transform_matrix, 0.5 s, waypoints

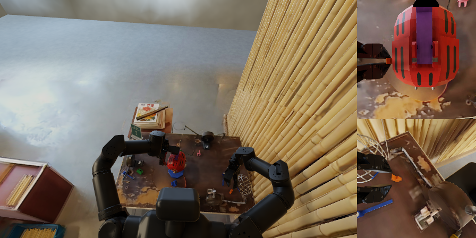R 352 -381 64, -30 -15 -94, 52 80 -30, 29. L 464 113 131, -2 3 -100, -98 20 2, 9. Camera -99 -3 1261, 66 1 -75, 5 -100 2
right matrix: -0.801 0.519 -0.298 0.352 0.577 0.802 -0.154 -0.381 0.159 -0.295 -0.942 0.064; gripper: 0.029
left matrix: -0.205 -0.979 -0.018 0.464 -0.978 0.205 0.032 0.113 -0.027 0.024 -0.999 0.131; gripper: 0.009

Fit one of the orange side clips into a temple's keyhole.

right matrix: -0.803 0.516 -0.297 0.352 0.574 0.804 -0.156 -0.382 0.158 -0.296 -0.942 0.065; gripper: 0.030
left matrix: -0.208 -0.978 -0.017 0.463 -0.978 0.207 0.032 0.108 -0.028 0.024 -0.999 0.131; gripper: 0.000
